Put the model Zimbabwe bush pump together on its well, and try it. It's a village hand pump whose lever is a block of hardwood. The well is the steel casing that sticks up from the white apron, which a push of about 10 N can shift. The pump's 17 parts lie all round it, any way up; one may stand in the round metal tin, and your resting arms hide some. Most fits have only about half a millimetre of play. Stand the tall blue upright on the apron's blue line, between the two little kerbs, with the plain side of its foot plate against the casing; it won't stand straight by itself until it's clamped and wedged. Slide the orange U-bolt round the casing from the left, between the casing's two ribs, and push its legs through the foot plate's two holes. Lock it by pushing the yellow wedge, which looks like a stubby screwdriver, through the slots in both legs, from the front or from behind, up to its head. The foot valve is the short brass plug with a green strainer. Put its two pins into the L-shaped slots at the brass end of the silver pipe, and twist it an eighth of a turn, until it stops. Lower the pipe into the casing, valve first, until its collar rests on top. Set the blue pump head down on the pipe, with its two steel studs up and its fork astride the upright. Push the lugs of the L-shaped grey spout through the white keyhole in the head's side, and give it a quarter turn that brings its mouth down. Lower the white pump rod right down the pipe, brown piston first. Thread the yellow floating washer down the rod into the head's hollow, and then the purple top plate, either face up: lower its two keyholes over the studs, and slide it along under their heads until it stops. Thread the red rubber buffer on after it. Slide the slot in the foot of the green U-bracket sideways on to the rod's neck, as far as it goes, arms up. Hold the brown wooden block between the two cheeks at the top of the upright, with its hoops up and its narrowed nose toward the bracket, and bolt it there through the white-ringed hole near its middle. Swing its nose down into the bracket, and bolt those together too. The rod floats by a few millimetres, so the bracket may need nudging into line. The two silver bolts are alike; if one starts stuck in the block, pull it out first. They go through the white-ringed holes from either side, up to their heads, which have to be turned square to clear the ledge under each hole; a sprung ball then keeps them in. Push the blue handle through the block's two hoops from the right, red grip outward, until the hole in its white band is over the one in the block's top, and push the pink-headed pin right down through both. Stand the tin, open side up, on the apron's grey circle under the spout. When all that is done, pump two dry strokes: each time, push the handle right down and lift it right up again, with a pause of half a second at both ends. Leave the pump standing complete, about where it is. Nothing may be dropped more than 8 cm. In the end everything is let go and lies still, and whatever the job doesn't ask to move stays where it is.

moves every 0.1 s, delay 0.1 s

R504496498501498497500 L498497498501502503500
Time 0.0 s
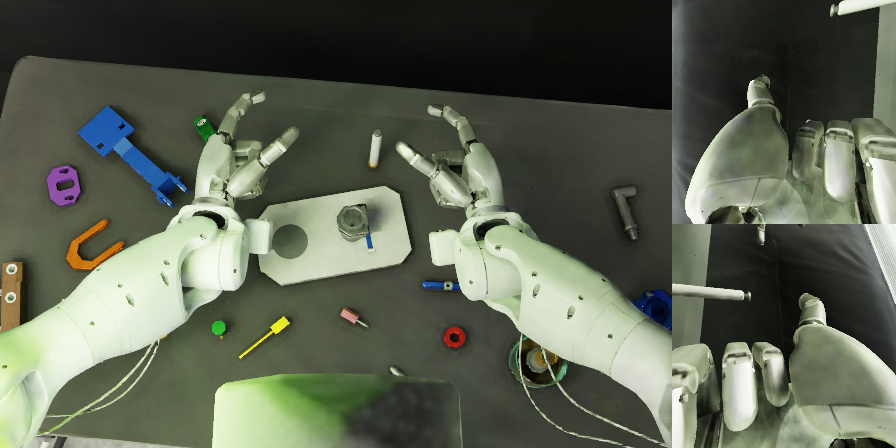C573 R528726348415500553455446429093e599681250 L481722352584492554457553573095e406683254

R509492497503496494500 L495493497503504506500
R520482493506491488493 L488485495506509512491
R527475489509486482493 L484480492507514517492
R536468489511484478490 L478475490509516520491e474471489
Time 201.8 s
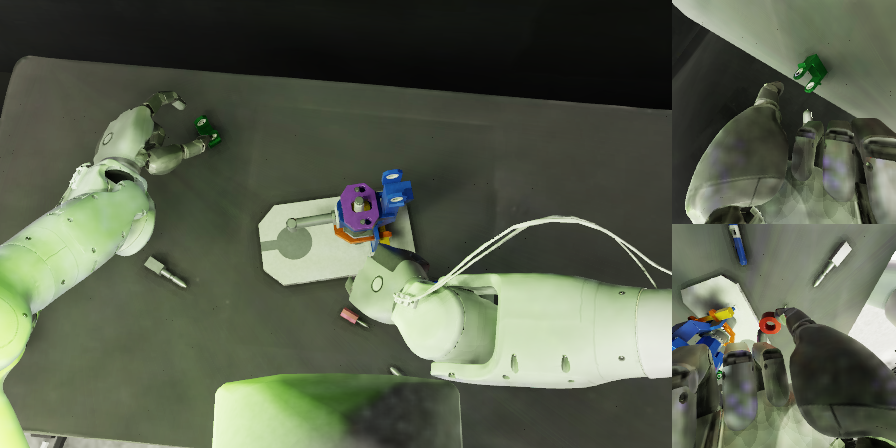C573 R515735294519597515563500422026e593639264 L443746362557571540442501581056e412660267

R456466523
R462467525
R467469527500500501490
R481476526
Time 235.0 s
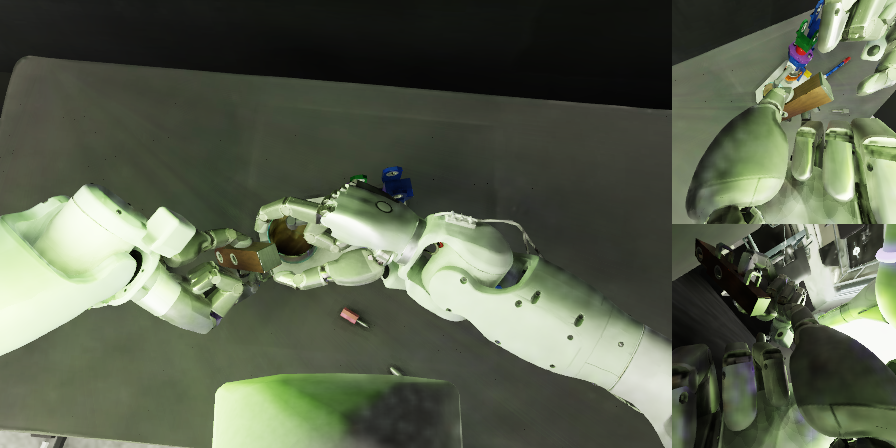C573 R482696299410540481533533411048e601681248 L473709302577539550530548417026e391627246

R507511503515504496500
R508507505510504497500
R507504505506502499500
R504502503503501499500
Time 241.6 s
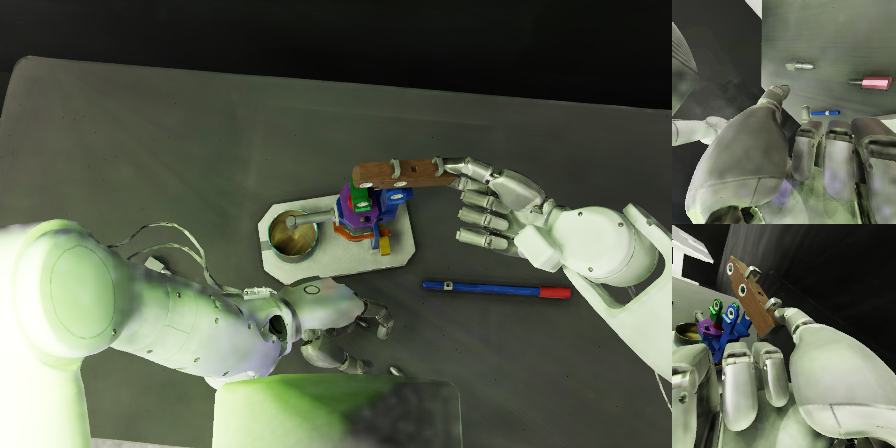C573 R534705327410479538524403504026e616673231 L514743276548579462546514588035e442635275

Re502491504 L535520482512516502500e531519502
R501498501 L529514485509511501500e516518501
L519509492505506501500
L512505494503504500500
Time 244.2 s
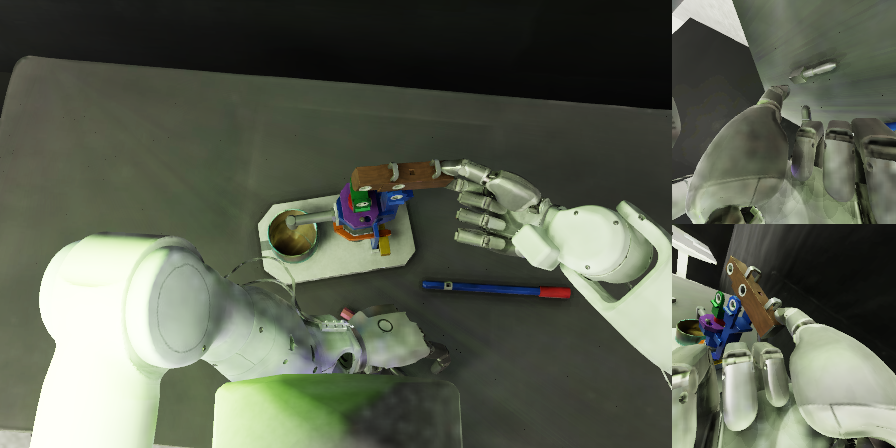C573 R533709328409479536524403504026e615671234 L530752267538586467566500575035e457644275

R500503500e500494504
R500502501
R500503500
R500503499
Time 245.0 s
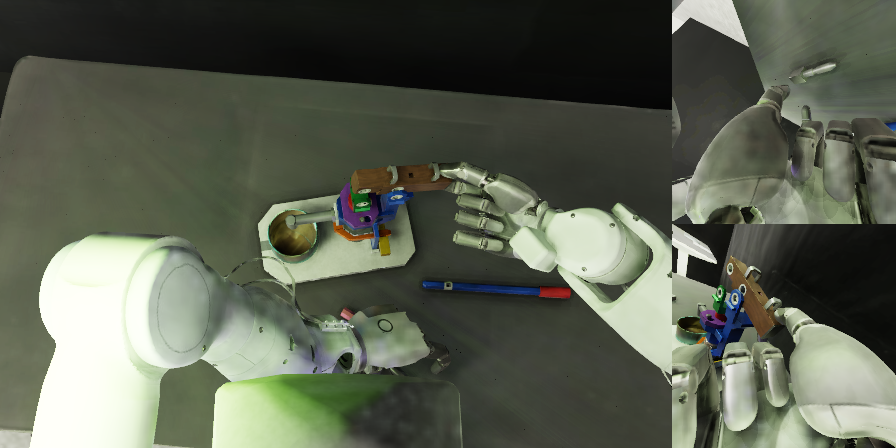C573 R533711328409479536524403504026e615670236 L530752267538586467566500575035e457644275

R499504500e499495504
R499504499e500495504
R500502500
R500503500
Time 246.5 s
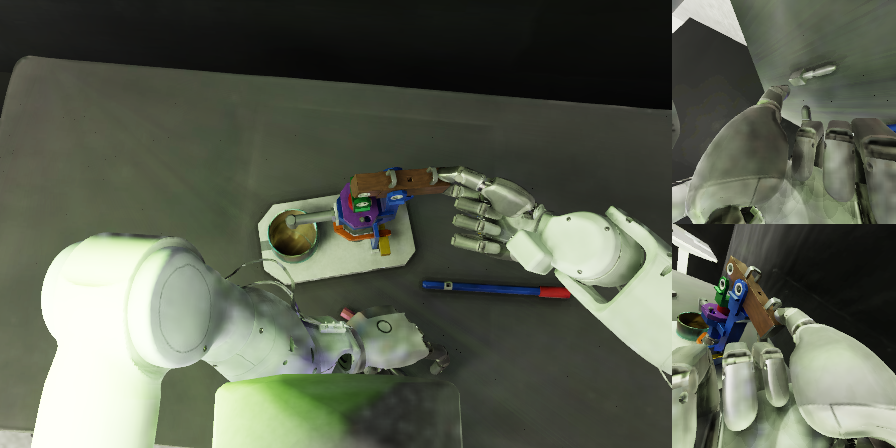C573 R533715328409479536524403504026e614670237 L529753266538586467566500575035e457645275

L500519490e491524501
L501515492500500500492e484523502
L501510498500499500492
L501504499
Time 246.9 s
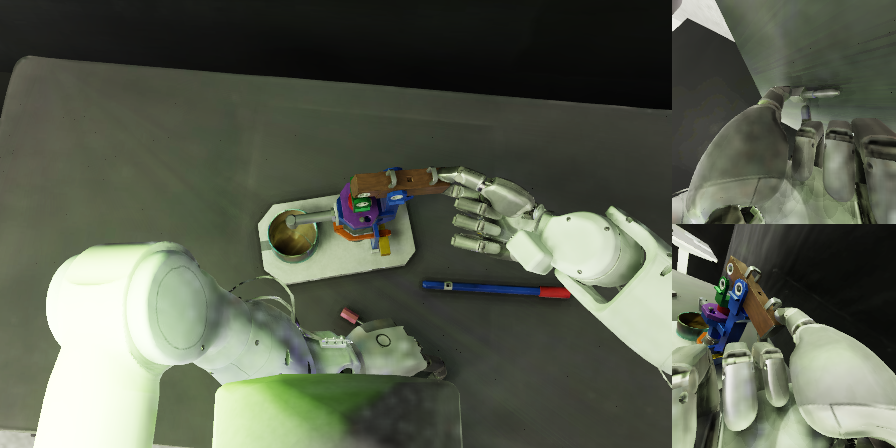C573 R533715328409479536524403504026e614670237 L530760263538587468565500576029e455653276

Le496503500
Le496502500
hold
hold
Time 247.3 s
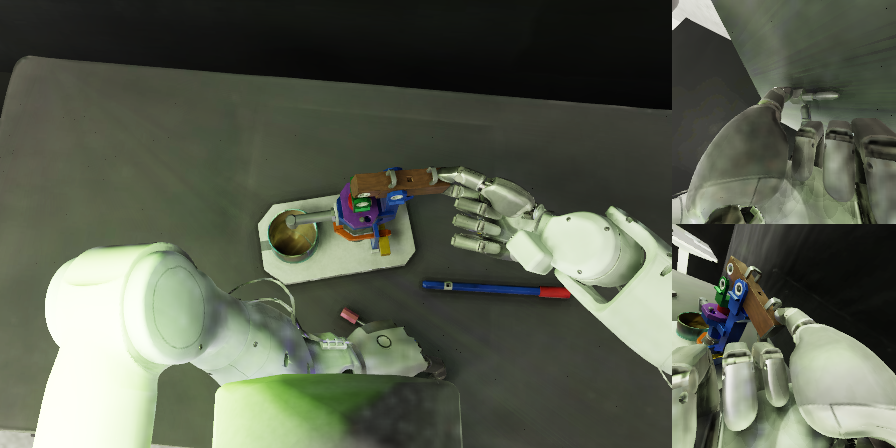C573 R533715328409479536524403504026e614670237 L530760263538587468565500576027e454654276

hold
hold
L500501499
L500502499
L500503499e487510500
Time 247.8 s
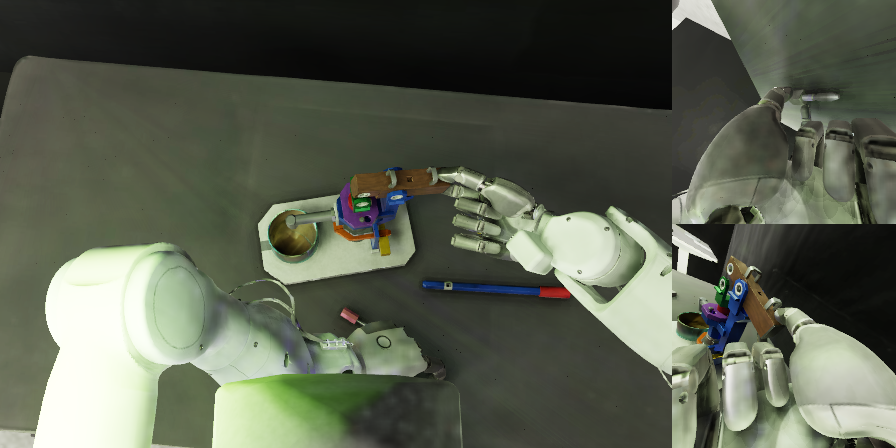C573 R533715328409479536524403504026e614670237 L530760263538587468565500576027e453654276

L501503499e483512500
L499503501
L499502500
L500502500e491507499
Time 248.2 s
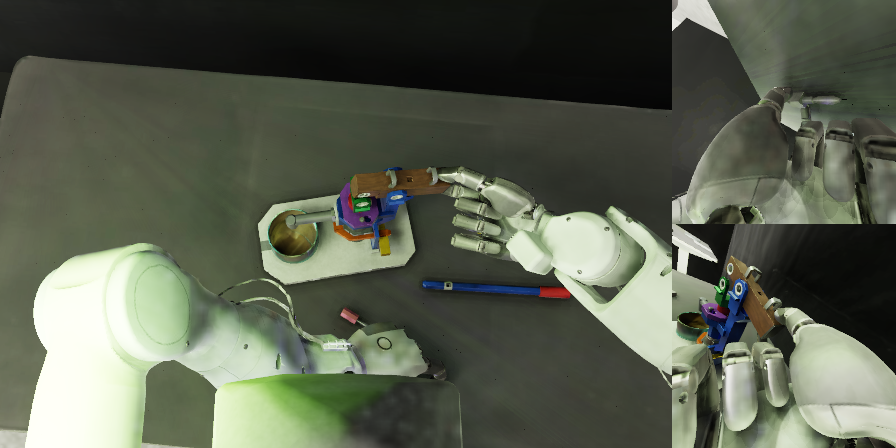C573 R533715328409479536524403504026e614670237 L530761263538587468565500576027e450658276

Le491506499
hold
hold
hold
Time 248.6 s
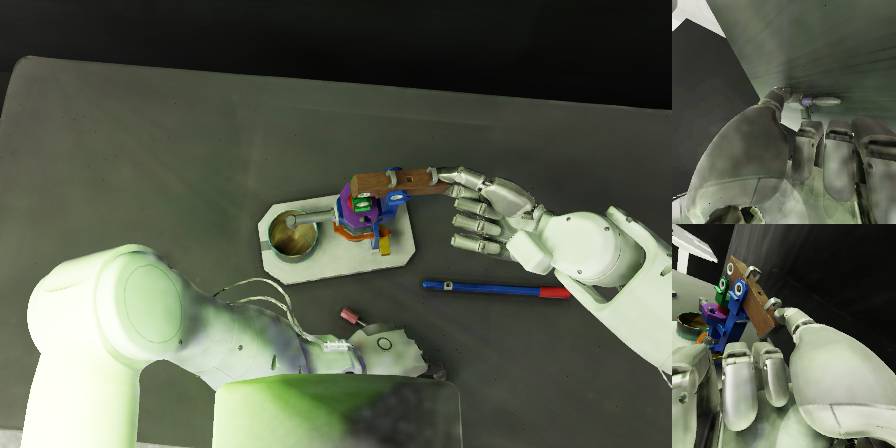C573 R533715328409479536524403504025e614670237 L530762263538587468565500576027e448659276

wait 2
L500500501500500500474
L500500500500500500474
L500500499500500500489
L500500500500500500489
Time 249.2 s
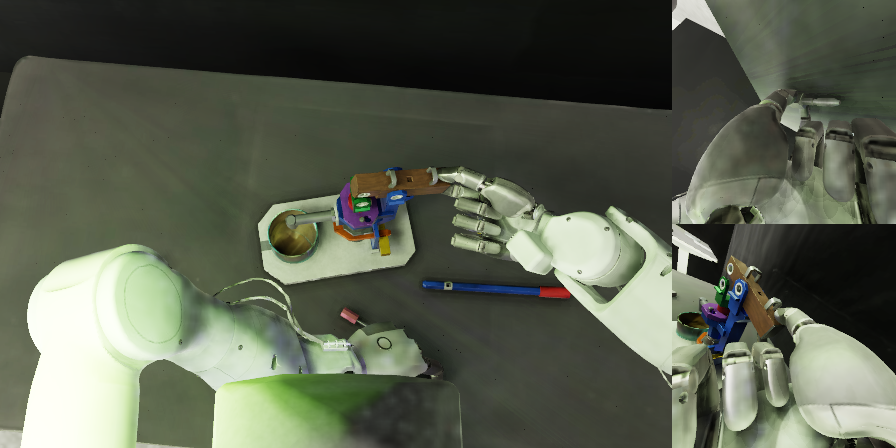C573 R533715328409479536524403504025e614670237 L530762263538587468565500576013e447659276

L500500500500500500489
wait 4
L500492500
L500484500
L493485504e482492500
L487488506e476495499
L470493512
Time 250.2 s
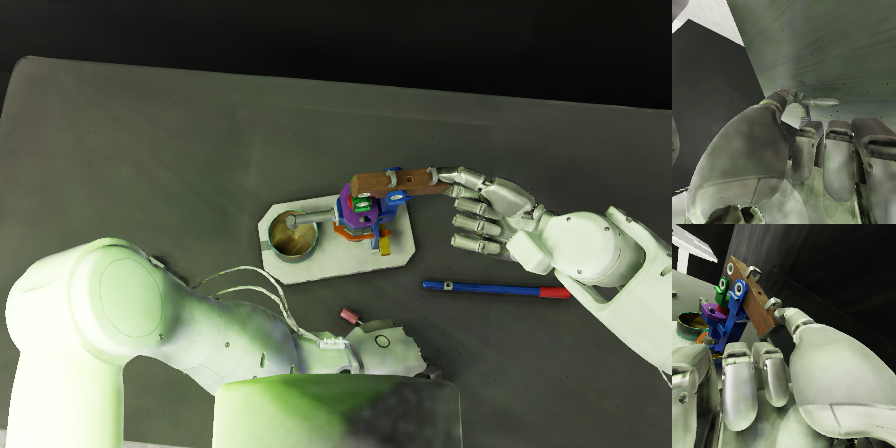C573 R533715328409479536524403504025e614670237 L528756263537587467565500576013e442655276

L456496516
L447497520
L442496521500498500490
L441496521
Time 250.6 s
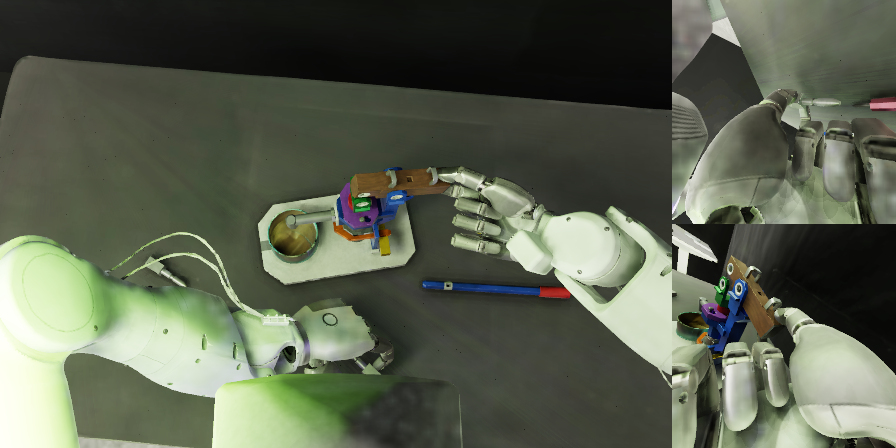C573 R533715328409479536524403504025e614670237 L505754272538587468565500576013e426650273

L442496521
L451497518
L460498515500498500490
L474504510
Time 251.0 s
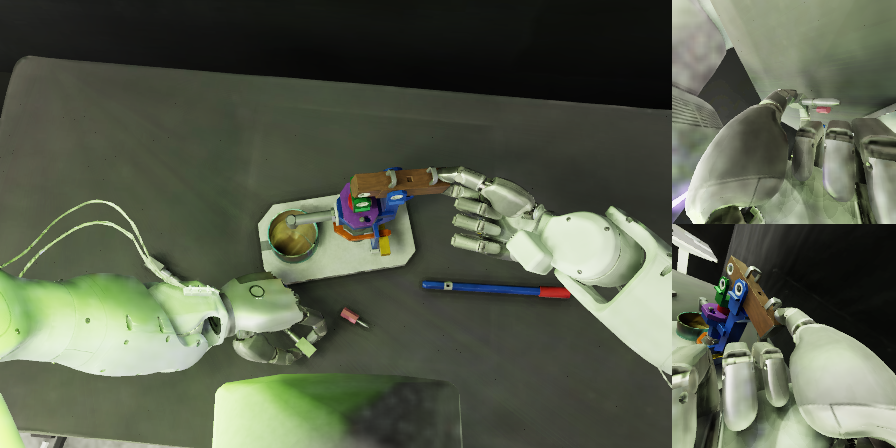C573 R533715328409479536524403504025e614670237 L486753280538587468564500577013e414647269

L485509506
L494512501
L499513500
L501507500
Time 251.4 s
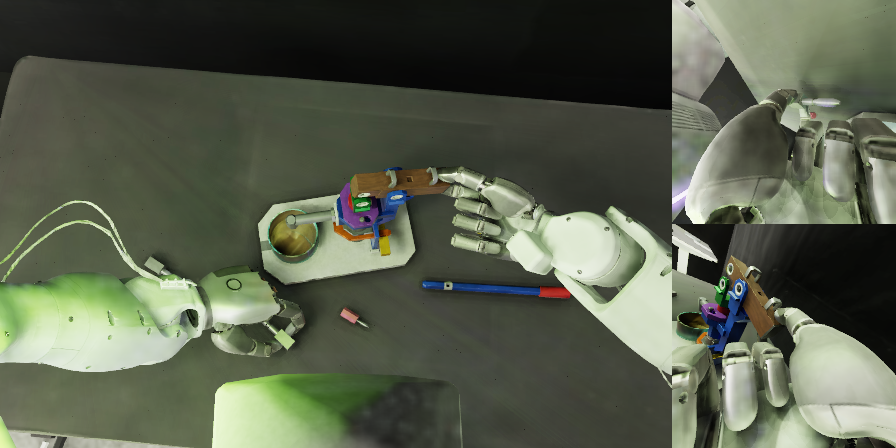C573 R533715328409479536524403504025e614670237 L480757282538587469563501578013e411649268

hold
hold
hold
L500501500
L500503500
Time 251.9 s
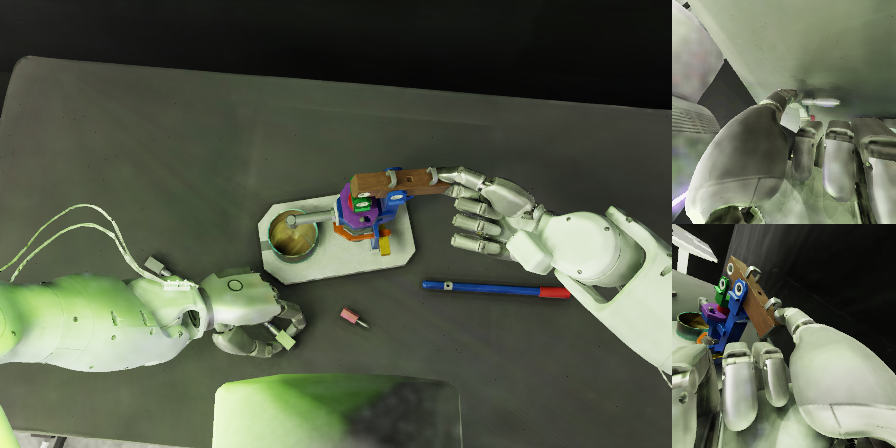C573 R533715328409479536524403504025e614670237 L480758282538587468563501578013e412650268

L500503500
L500503500
L501503500
L501503500
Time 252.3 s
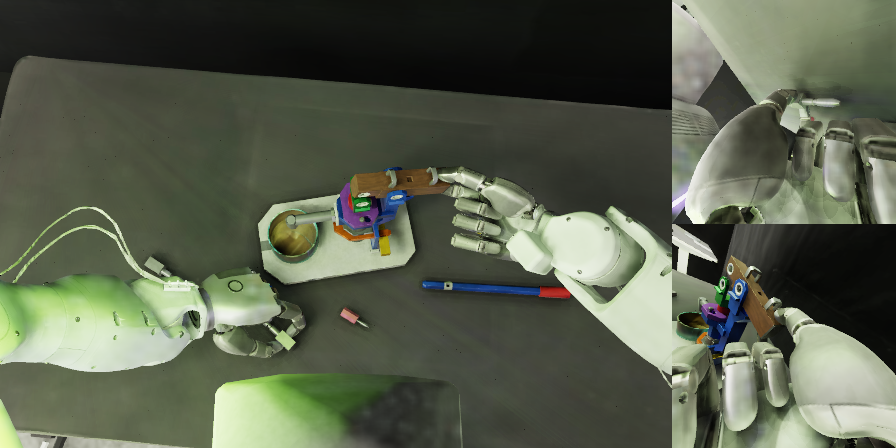C573 R533715328409479536524403504025e614670237 L480760282538587468563501578013e412651268

L500504500
L500504500
L500503500
L500502500
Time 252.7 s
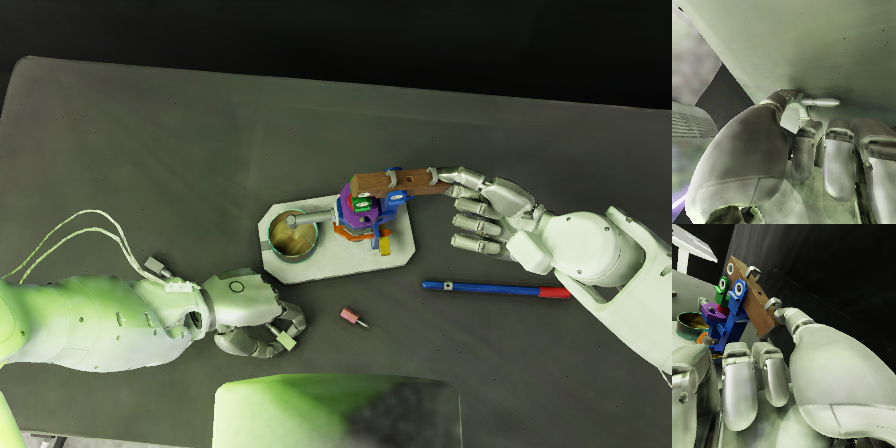C573 R533715328409479536524403504025e614670237 L480761282538587468563501578013e412653268

L500503500e496504497
L500503500e496505497
L499503500
L500500500
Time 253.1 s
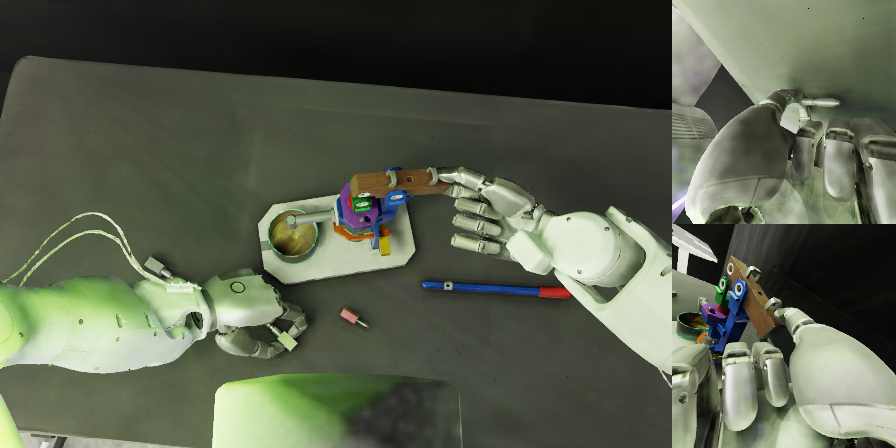C573 R533715328409479536524403504025e614670237 L481762282539587468563500578013e412654268

hold
hold
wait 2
L500501500500500500519
L500501500500500500519
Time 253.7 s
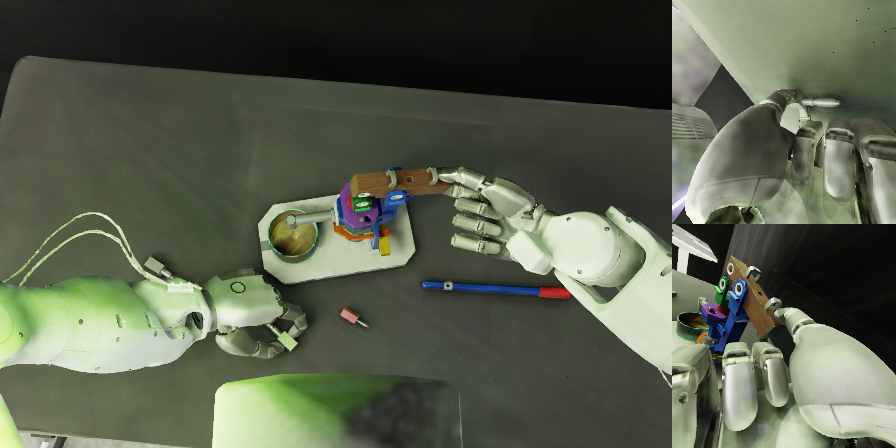C573 R533715328409479536524403504025e614670237 L481762282538587468563500578014e412654268

L500500500500500500513
hold
hold
hold
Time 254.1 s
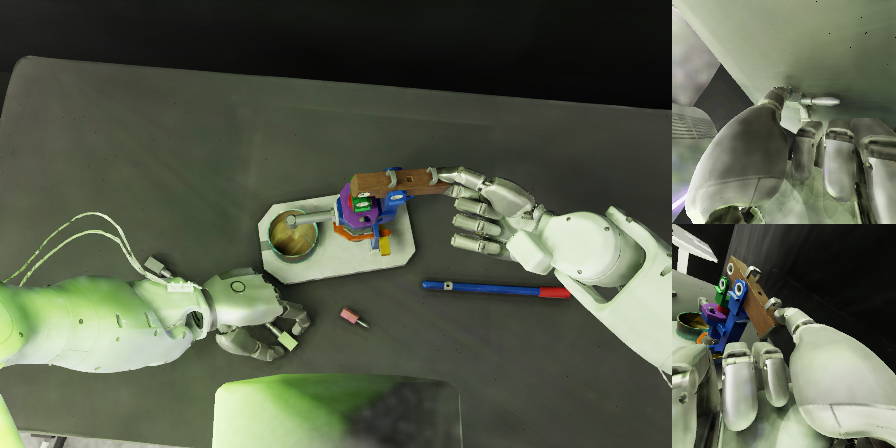C573 R533715328409479536524403504025e614670237 L481762283539587469563500578027e411653268

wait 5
L498494501
L496488502
L495481506
L495477506501500500500
L498484504505500505500
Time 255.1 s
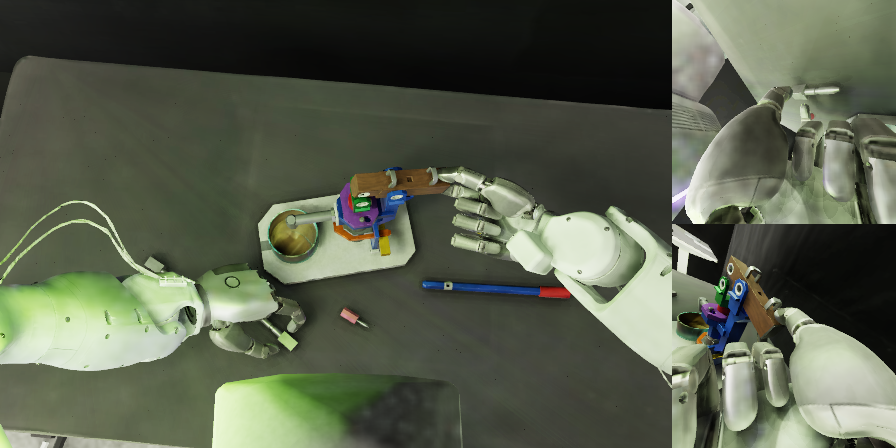C573 R533715328409479536524403504025e614670237 L479756283538587468563501577027e410649267

L502492502508501509500
L506495501511501513500
L508497501514501517500
L510496500515502518500
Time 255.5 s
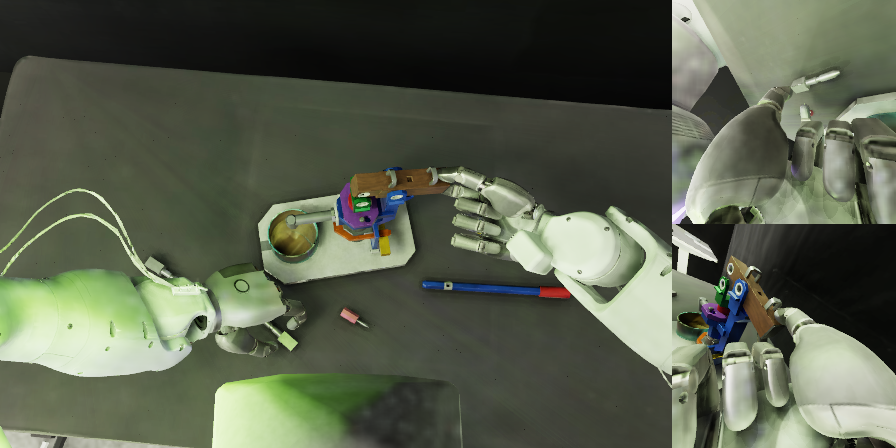C573 R533715328409479536524403504025e614670237 L480753283522596481564501577027e415639269

L509497499515502519500
L508497499514502518500
L508497499513502516500
L506498500509501511500
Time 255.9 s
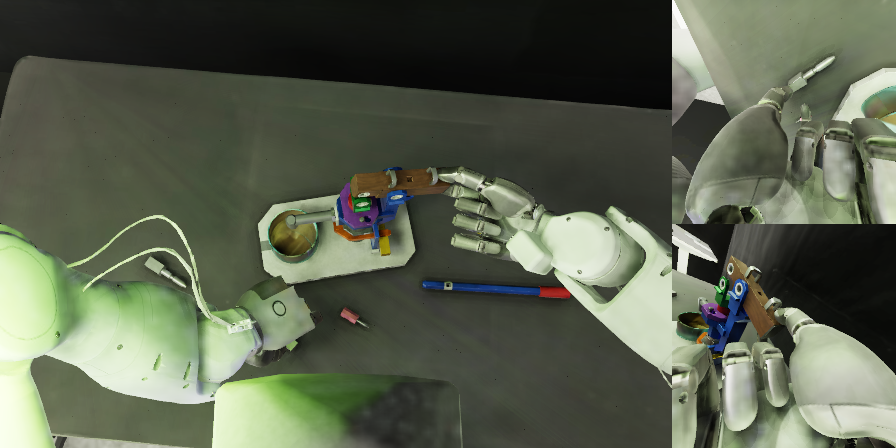C573 R533715328409479536524403504025e614670237 L483752283495600503566501576027e430631272

L504499500506501506500
L502499500503500502500e501502501
Le496502500
hold
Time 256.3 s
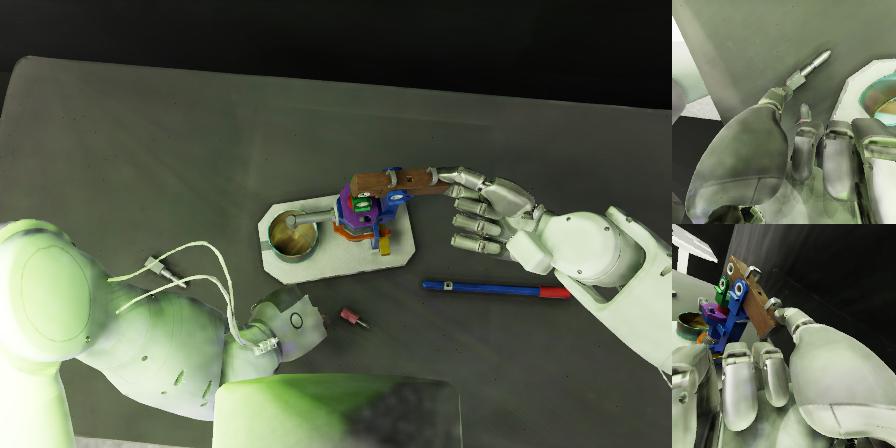C573 R533715328409479536524403504025e614670237 L484752283487598511566500575027e436630273

hold
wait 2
L500505499
L498509498
L496515496
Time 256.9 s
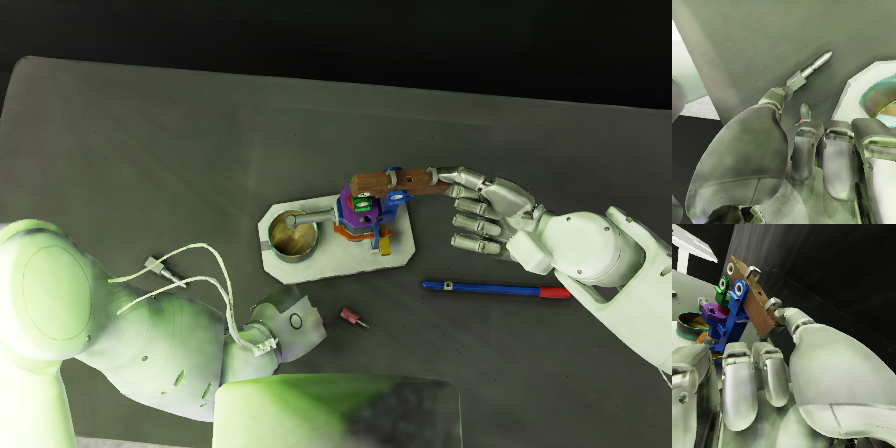C573 R533715328409479536524403504025e614670237 L484754282487599511566500575027e436632274

L495520495
L497515497
L499509500e491512500
L499504500e490508500
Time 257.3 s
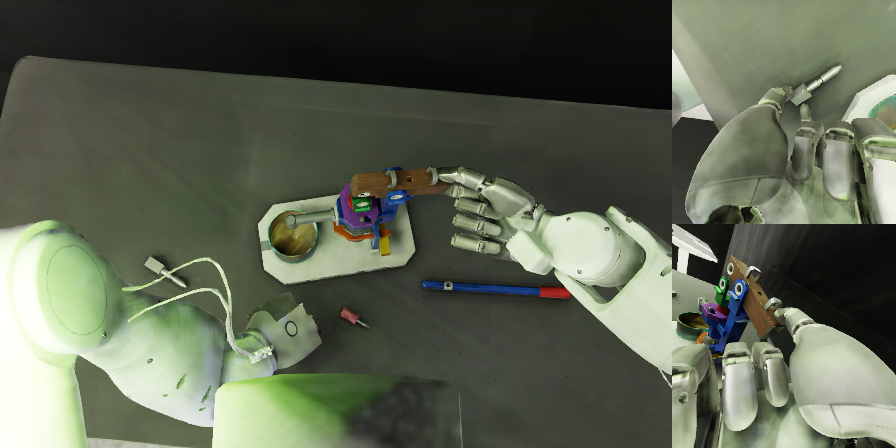C573 R533715328409479536524403504025e614670237 L482759281487599511566500575027e437637275

hold
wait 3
L500501500
L500502500500501501500
L500503500500501501496
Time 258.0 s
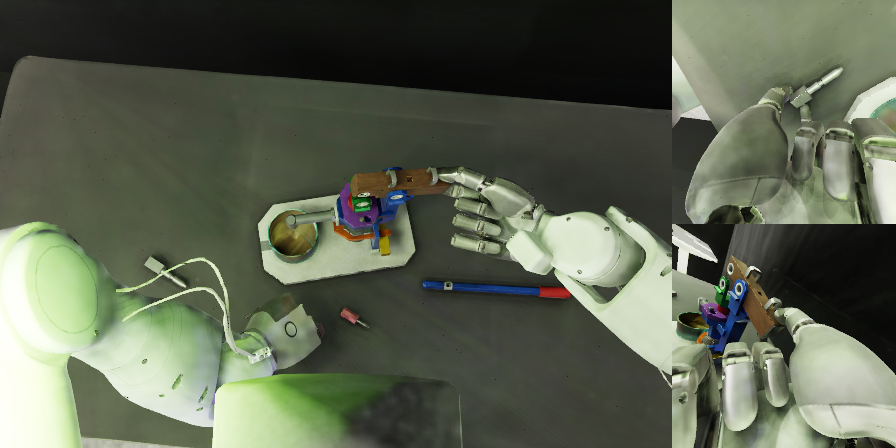C573 R533715328409479536524403504025e614670237 L482760281487598511566500575027e434639275

L500503500
L500503500e492506499
L500503499e491506499
L500501499
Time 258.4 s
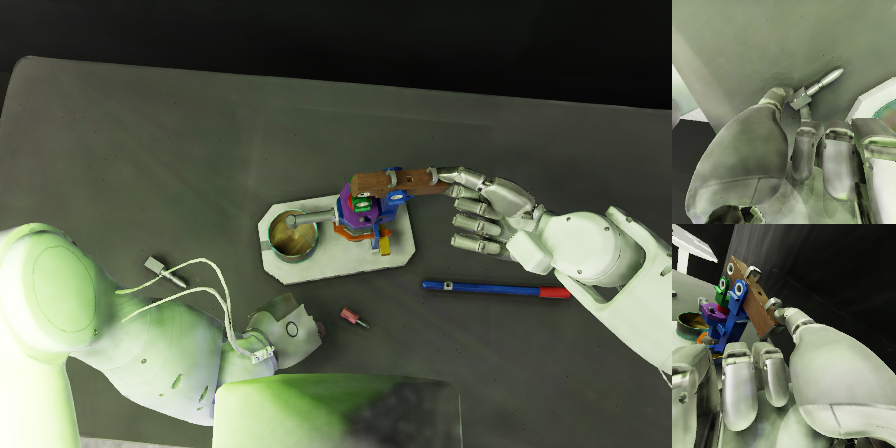C573 R533715328409479536524403504025e614670237 L482761281486598512567500574026e434640275

L500500500
hold
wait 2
L500500500500500500476
L500500500500500500476
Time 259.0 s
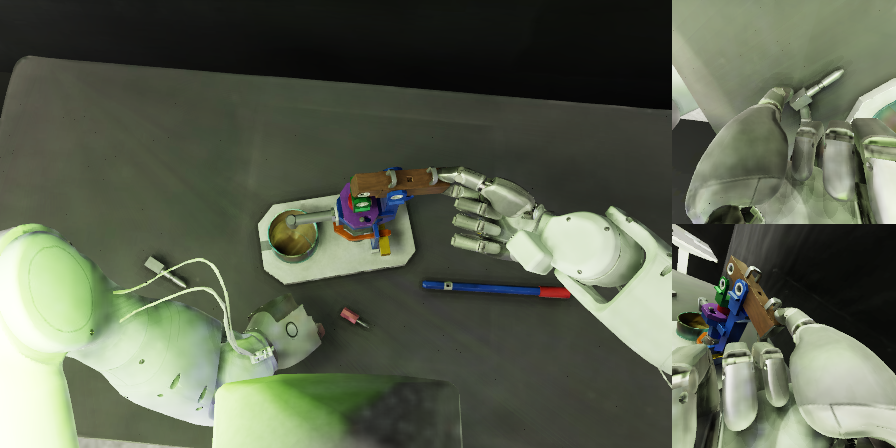C573 R533715328409479536524403504025e614670237 L482762281486598512567501574020e433641275

L500500500500500500489
L500500500500500500489
L500500500500500500489
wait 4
L500492500
L500484500
L505473504500503499490
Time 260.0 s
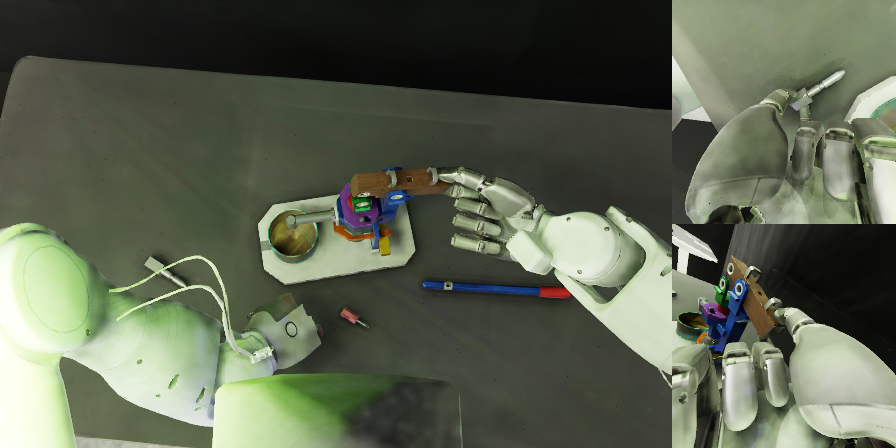C573 R533715328409479536524403504025e614670237 L482759281486598511567501574014e432638274

L510464506500506499490
L516455511501511498490
L522449514501515497490e490462483
L525448517501515498490e493465483
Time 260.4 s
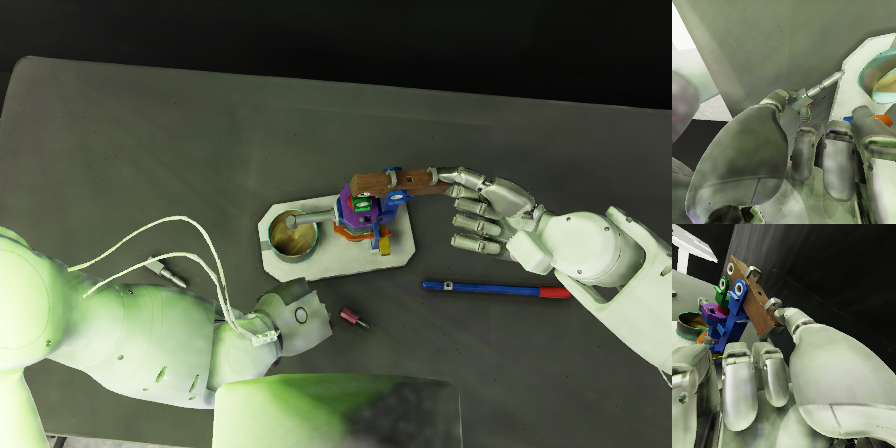C573 R533715328409479536524403504025e614670237 L488742284491599513576499565014e430624270

L527449519501516499490
L531452520501517500490
L533455521501518501490
L536463522501518502490
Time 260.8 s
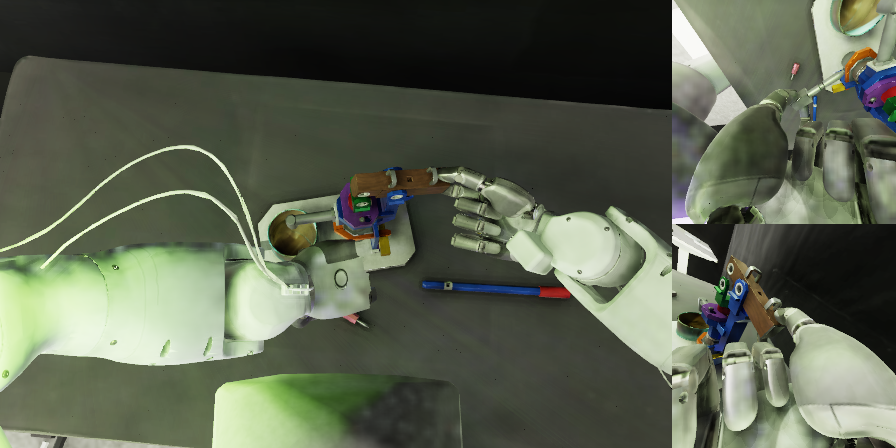C573 R533715328409479536524403504025e614670237 L501721292495599515590497543014e431612264

L539470523501517503490
L535483520500514503490
L529495517499511503490
L520501510499507502490e512516511
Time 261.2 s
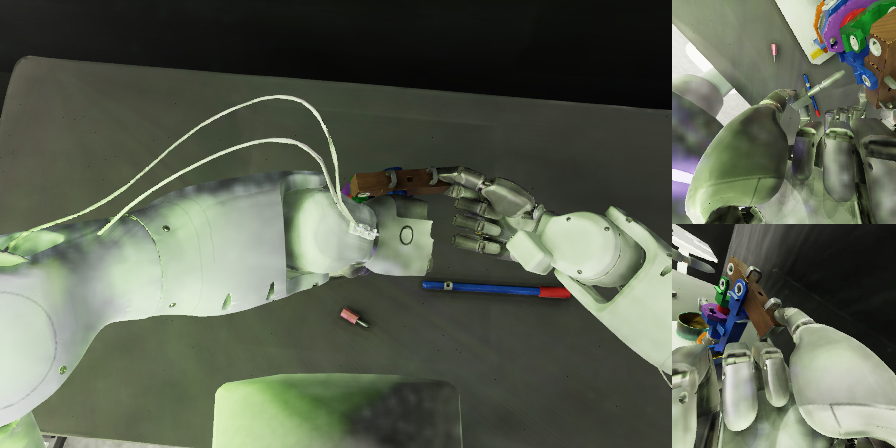C573 R533715328409479536524403504025e614670237 L517710301496598517598501521014e440611265

L513503506499504501490e503515509
L505502503
hold
hold
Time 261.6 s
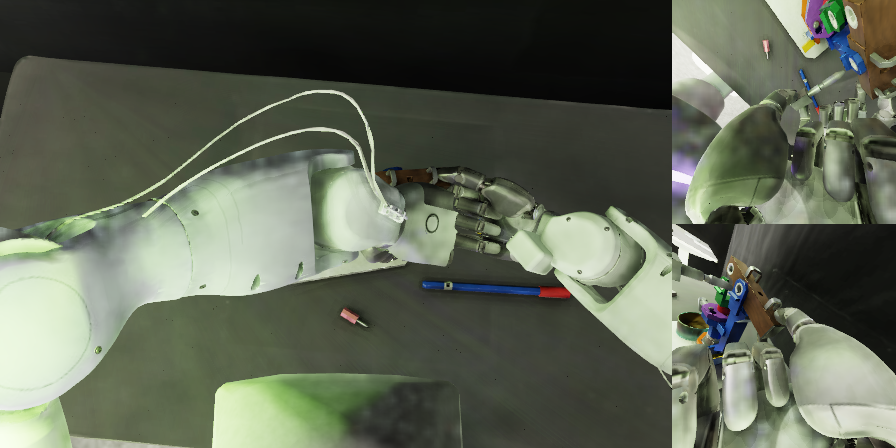C573 R533715328409479536524403504025e614670237 L522711303495599517599502516014e443616268

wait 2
L500500502501500499490
L499500503502500498490
L499500503502499497490
L499500503502499498490
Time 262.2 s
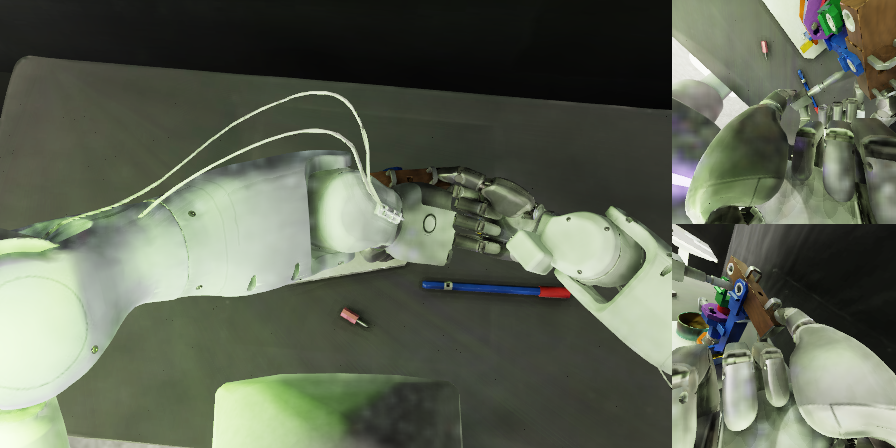C573 R533715328409479536524403504025e614670237 L521711304497598518599500516014e442616268

L500501503502500498490e490507503
L500500503e490509504
L499500503
L499500504
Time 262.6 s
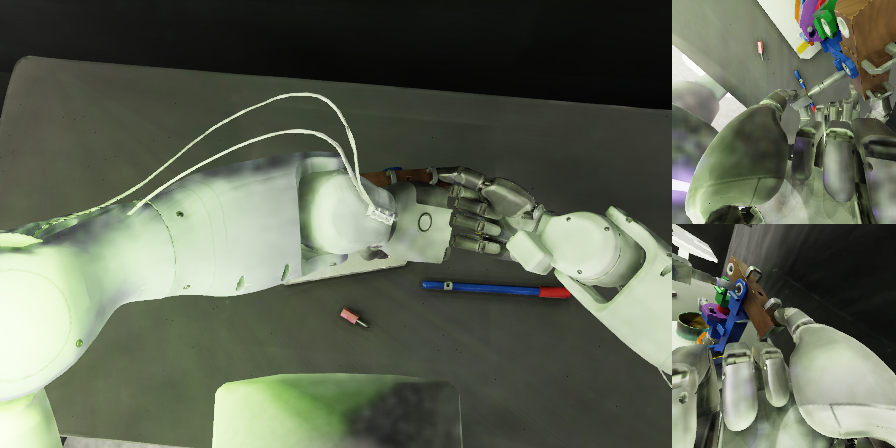C573 R533715328409479536524403504025e614670237 L521711305499598520599498516014e440618269

L499500504
L500500503
hold
L500500501
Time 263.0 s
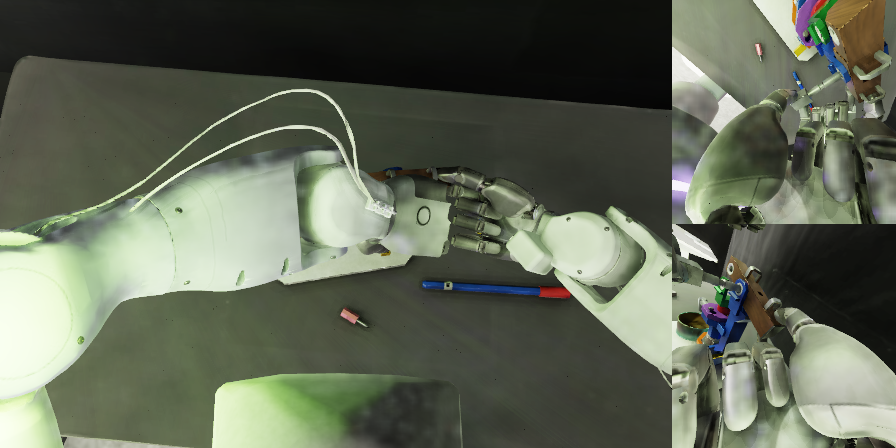C573 R533715328409479536524403504025e614670237 L521711307499598520599498516014e439619269

L499500502e495506502
L500500502e494507503
L500500503
L499500503
